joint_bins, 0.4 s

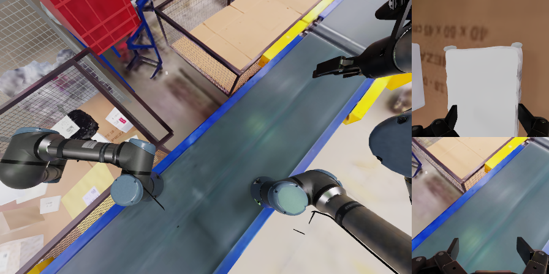R joints -71 -54 -111 -78 83 15, 375 -355 817, 46 2 -89, 3 -100 -1, 87. L joints -3 -172 -62 -51 66 213, 275 980 52, 40 -25 -88, -74 48 -47, 88. Camera 72 -7 1154, 27 3 -96, 4 -100 -2

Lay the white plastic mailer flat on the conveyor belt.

128 128 128 128 128 128 254 117 130 115 141 114 115 255
